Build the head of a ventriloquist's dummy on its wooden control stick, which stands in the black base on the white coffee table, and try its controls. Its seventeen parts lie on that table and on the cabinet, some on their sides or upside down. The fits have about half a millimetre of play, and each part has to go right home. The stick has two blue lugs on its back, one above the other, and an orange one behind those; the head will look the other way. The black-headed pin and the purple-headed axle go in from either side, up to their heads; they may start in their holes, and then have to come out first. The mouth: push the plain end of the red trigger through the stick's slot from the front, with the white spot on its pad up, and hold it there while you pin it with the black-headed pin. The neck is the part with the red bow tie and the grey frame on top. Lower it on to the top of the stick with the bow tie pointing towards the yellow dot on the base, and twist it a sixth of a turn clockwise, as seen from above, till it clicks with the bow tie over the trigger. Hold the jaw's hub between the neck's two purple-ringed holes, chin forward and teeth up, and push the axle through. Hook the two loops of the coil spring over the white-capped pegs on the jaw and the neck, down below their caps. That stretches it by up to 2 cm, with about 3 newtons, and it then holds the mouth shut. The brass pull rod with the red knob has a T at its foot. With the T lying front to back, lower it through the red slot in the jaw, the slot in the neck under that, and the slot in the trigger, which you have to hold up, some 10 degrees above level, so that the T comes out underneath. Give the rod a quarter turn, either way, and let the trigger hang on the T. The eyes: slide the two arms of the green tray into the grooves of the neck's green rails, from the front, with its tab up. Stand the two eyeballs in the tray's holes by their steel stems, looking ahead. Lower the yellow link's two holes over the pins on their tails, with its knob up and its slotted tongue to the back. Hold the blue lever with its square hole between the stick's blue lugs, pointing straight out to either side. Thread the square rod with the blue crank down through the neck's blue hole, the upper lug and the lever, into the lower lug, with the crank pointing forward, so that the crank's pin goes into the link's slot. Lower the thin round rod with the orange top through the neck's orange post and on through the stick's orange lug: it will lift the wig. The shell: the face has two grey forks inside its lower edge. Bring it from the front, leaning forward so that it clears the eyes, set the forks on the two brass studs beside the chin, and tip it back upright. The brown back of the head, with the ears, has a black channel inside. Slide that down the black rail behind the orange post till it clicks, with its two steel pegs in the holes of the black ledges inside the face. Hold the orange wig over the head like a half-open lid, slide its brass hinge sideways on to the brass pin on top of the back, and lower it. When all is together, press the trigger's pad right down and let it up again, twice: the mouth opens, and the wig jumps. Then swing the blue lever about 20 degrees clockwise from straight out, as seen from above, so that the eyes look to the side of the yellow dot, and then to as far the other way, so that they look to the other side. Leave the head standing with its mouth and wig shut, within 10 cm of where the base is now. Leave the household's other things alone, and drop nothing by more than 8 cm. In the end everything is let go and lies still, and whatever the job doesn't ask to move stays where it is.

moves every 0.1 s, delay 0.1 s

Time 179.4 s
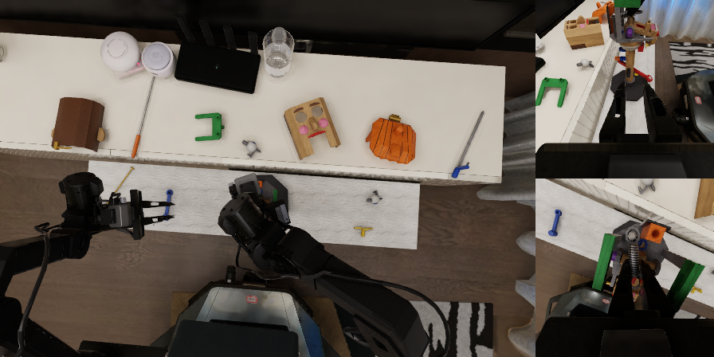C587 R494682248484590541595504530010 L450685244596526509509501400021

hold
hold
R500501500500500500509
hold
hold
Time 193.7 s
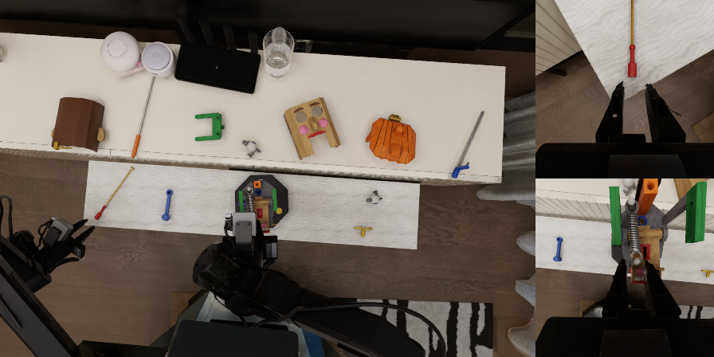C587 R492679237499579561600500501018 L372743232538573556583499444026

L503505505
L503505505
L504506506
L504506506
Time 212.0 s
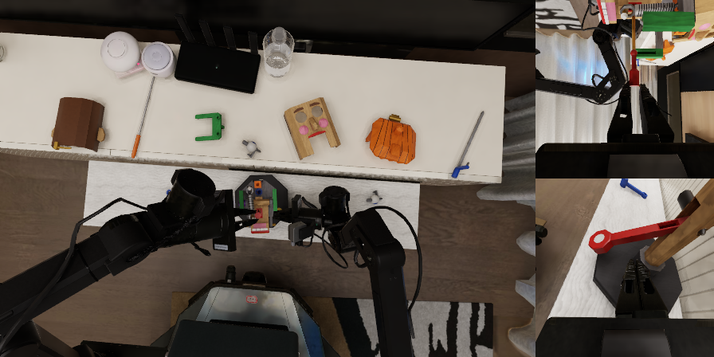C587 R502734238404527507498466594000 L496661243570571505493500600011

R498504499
R498503499
R499502499
R499502499
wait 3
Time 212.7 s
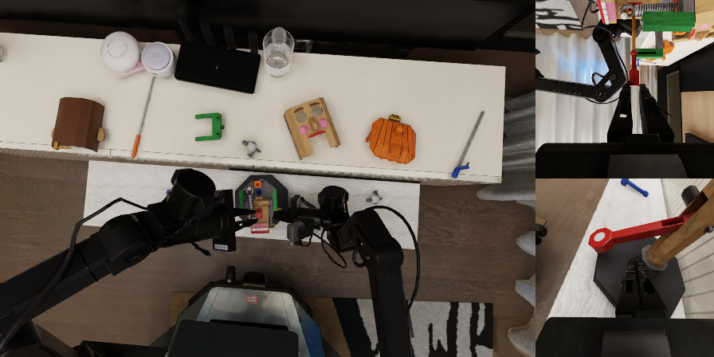C587 R502735238404527507498466594000 L496661243570571505493500600011

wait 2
R491503500
R482505500
R475507498
R474507497500498501500
R484499491
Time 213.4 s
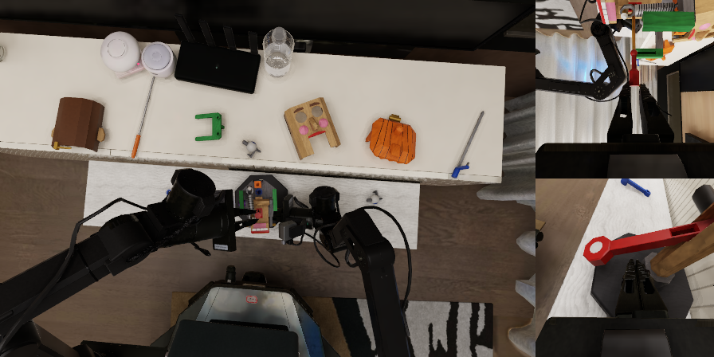C587 R495738238404527507497467594000 L496661243570571505493500600011

R494490485
R500483482
R501478485
R501474488
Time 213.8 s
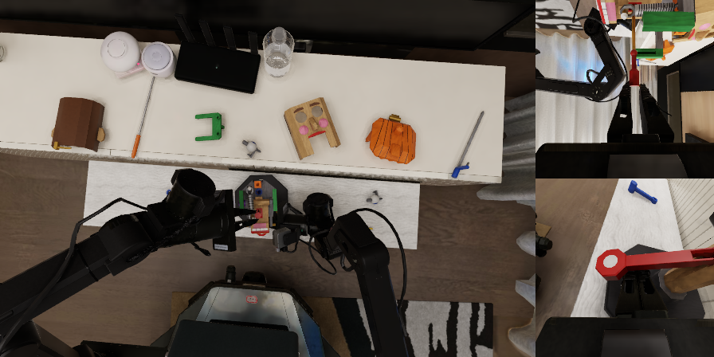C587 R493734232404528506497469595000 L496661243570571505493500600011

R500473490
R500472493
R500471495
R500480498
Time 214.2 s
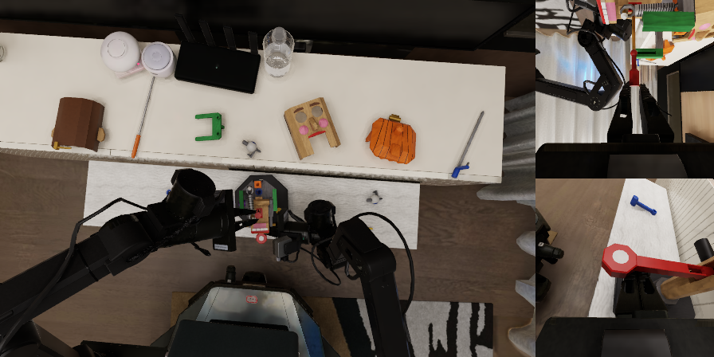C587 R493727228404528505496469595000 L496661243570571505493500600011

R500488501
R501495502
R501498500
hold
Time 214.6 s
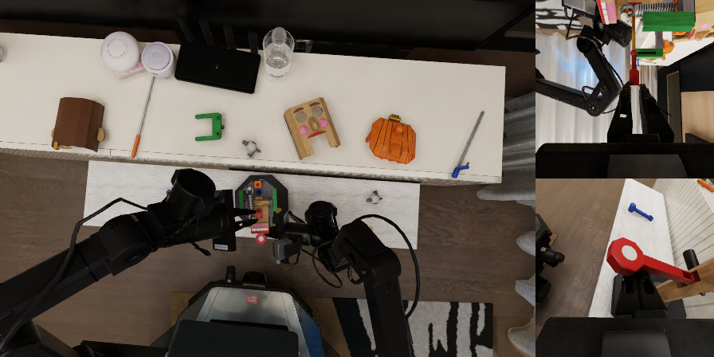C587 R493723228404527506496468595000 L496661243570571505493500600011

hold
hold
hold
hold
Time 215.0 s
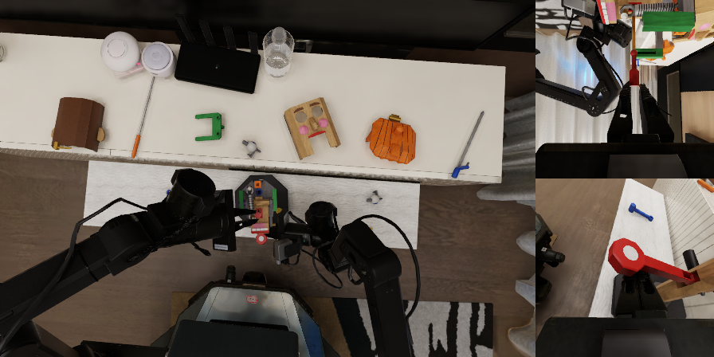C587 R493723228404527506497468595000 L496661243570571505493500600011

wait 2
L500506499
L500513499500502500490
L499516500
L499515500500502501490
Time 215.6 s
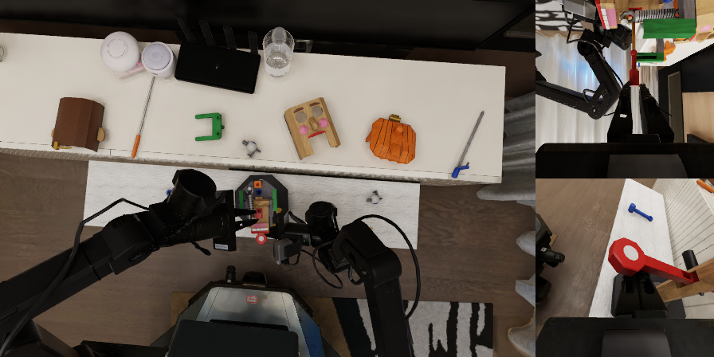C587 R493723228404527506497468595000 L496663243570571505494499600011

L499513500
L500508500
L500507500
L500507500500501500490
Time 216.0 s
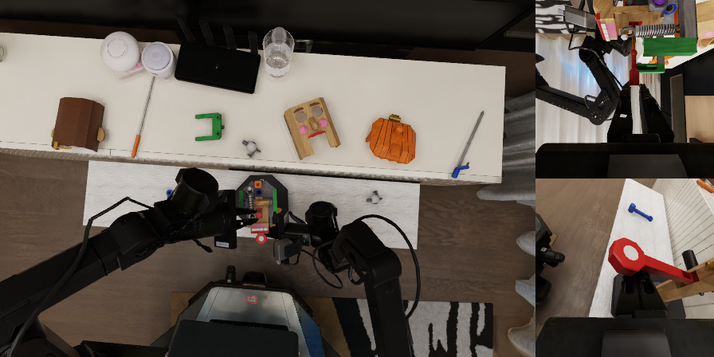C587 R493723228404527506497468595000 L496667243570571503496499600011

L499509500
L499510500500502500490
L500508500
L500504500
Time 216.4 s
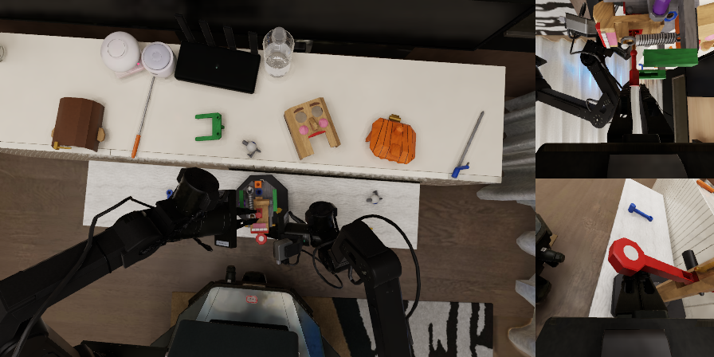C587 R493723228404527506497468595000 L496670243570571502498499600011

L500501500
hold
hold
L500502500
L500504500
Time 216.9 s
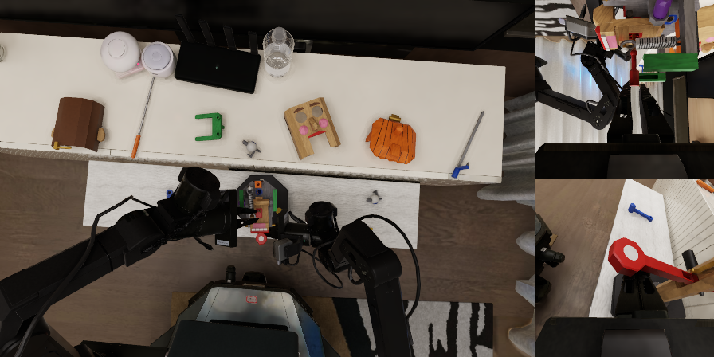C587 R493723228404527506497468595000 L496670243570571502498499600011

L499504500
L500503500
hold
hold
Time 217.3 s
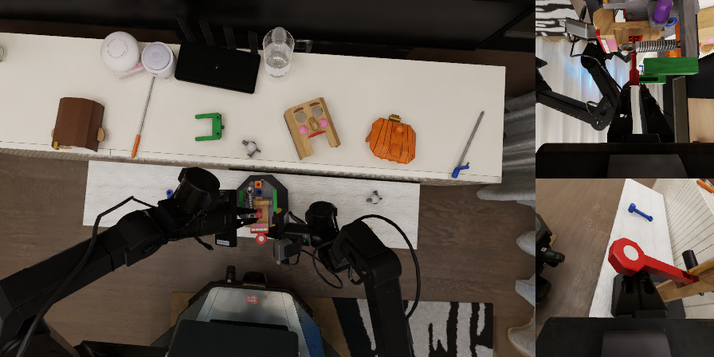C587 R493723228404527506497468595000 L496671243570571502498499600011

hold
L501499500
L503498499500501499490
L503499499
L502500499
hold
L501499498
L501499498
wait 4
L499498501
L498497501
L498497502
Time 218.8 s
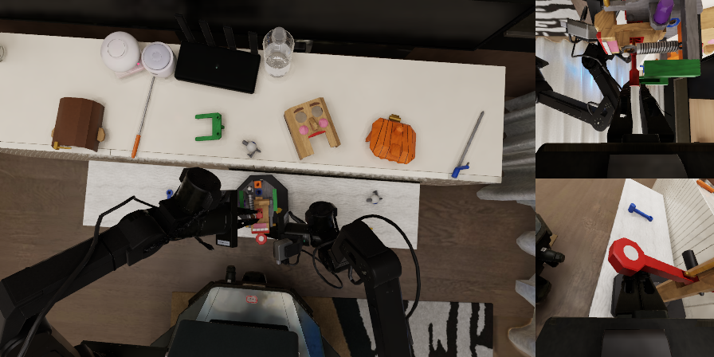C587 R493723228404527506497468595000 L496672242571571501499500600011

L499499501
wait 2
L499503501
L499506501
L499507501
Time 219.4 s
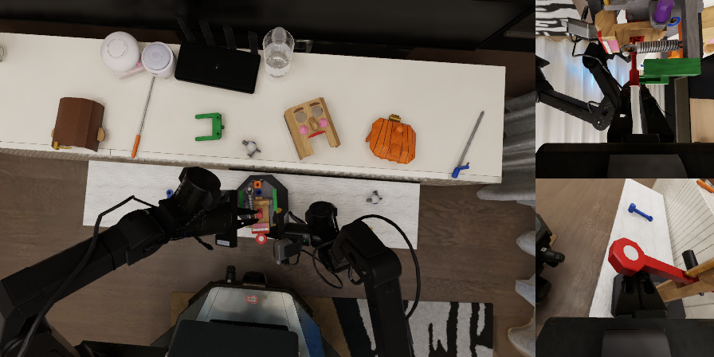C587 R493723228404527506497468595000 L496672243571571501499499600011

L499508500
L499509500
L499509500
L500509500
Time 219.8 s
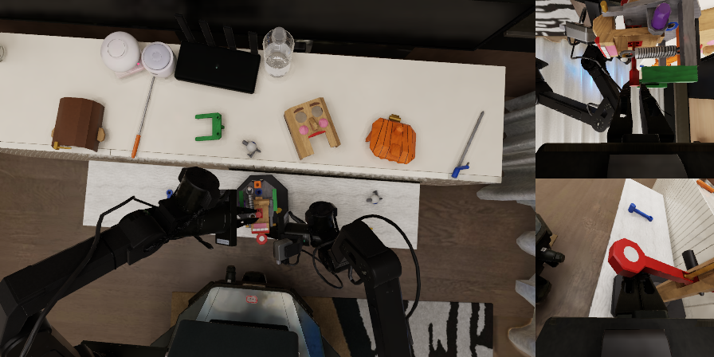C587 R493723228404527506497468595000 L496673243571570501499499600011

L500507500
L500504500
L500502501
hold
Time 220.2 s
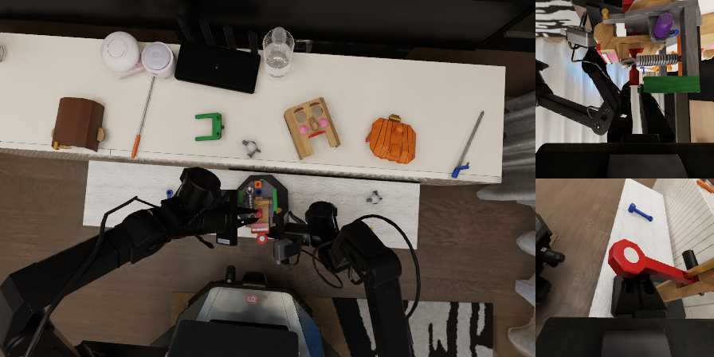C587 R493723228404527506497468595000 L496675243571571501499499600011

hold
hold
hold
L500500500500500501490
L501500500
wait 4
L501500499501500501514
L501500499501500501508
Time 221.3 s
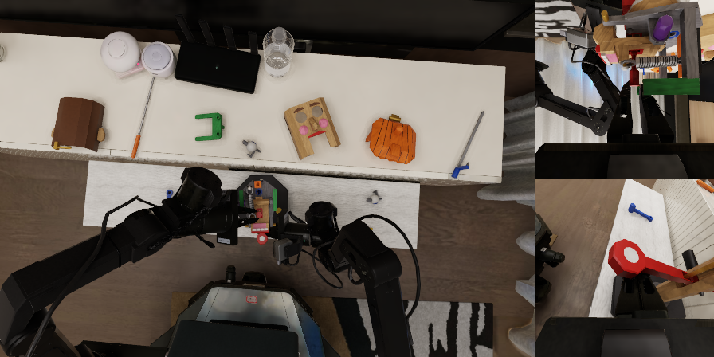C587 R493723228404527506497468595000 L496676243571571501499499600012

L501499499500500500506
hold
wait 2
L494495500
L489489500
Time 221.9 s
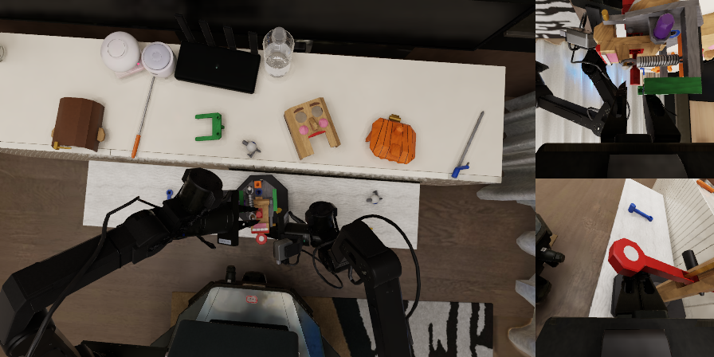C587 R493723228404527506497468595000 L496676242570571501499499600019

L482481500
L477475502
L484482502
L494492502
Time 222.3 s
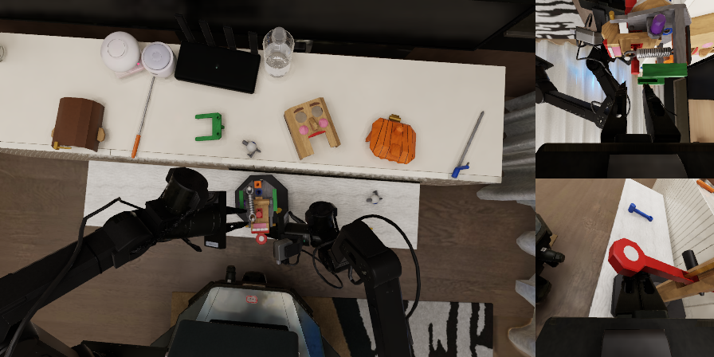C587 R493723228404527506497468595000 L489668242570572502499499600019

hold
hold
L499502500
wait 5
L500496500503503500500
L499491500507506500500
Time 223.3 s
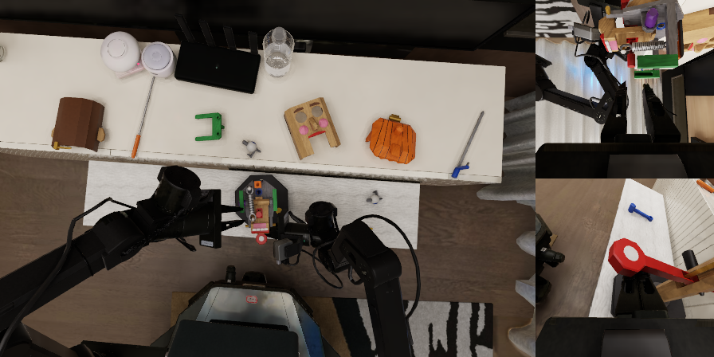C587 R493723228404527506497468595000 L489668243570571502500498600019

L498487502511508500500
L498484503513510500500
L498480504515512500500
L498480504515513501500
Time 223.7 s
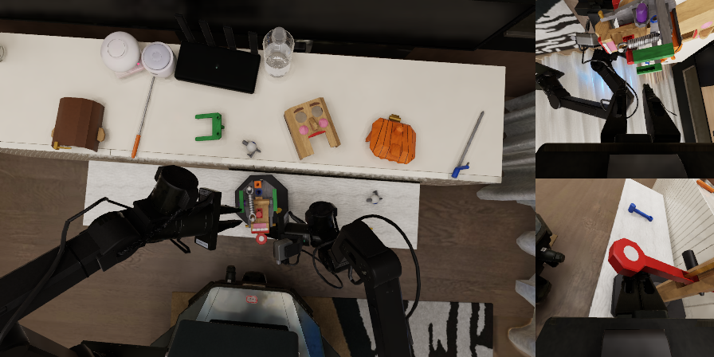C587 R493723228404527506497468595000 L488665243569572502514484598019

L497481503515513501500
L497481502515512501500
L496482502515512501500
L497482502515513501500
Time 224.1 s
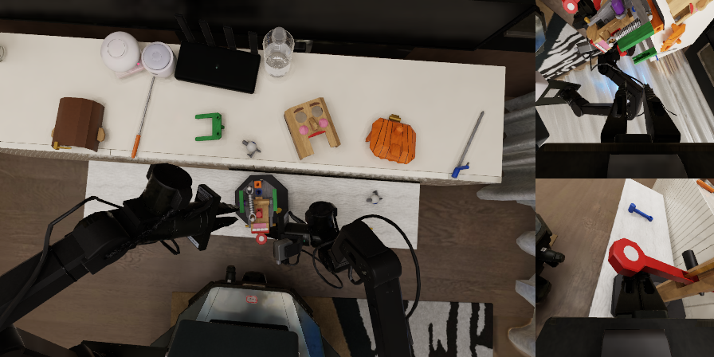C587 R493723228404527506497468595000 L487659244568573505534462586019

L497483502515513502500
L497484502515513502500
L496484502515513501500
L496485502515513502500
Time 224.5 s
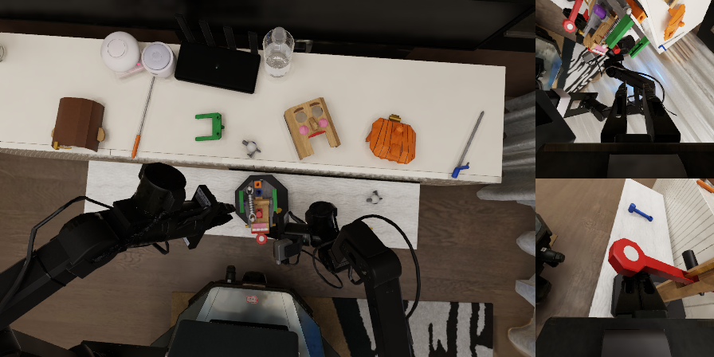C587 R493723228404527506497468595000 L485654245567574506551447568019

L496486501514513502500
L497486500514513502500
L497487501514513502500
L498488501514514503500
